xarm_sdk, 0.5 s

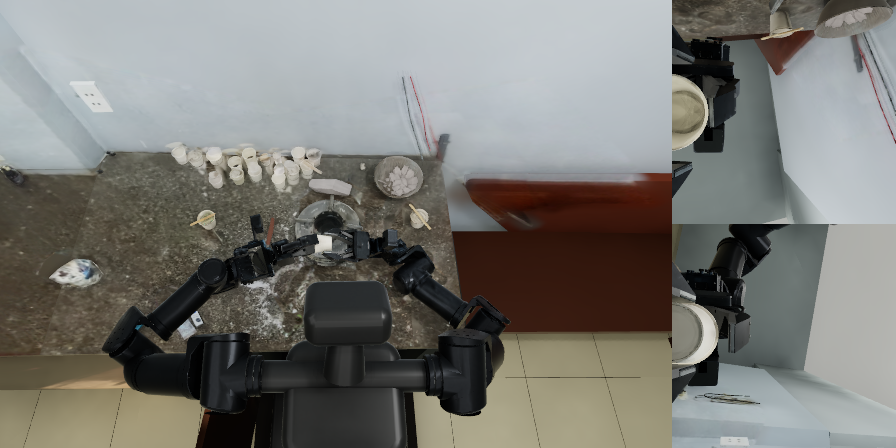R 373 40 210, -6 94 33, 98 0 18, 47. L 374 66 216, 30 -95 5, -17 0 99, 72. Camera -96 18 1245, 46 0 -89, 0 -100 0
right.set_servo_cartesian([373.2, 39.6, 210.4, 27.7, -67.8, -115.8])
right.set_gripper_position(373)
left.set_servo_cartesian([373.9, 65.9, 215.9, 86.9, -9.3, 18.0])
left.set_gripper_position(576)

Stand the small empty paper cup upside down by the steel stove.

right.set_servo_cartesian([367.4, -10.2, 184.5, 76.2, -82.9, -166.7])
right.set_gripper_position(358)
left.set_servo_cartesian([373.7, 150.3, 215.6, 86.9, -9.3, 18.0])
left.set_gripper_position(607)
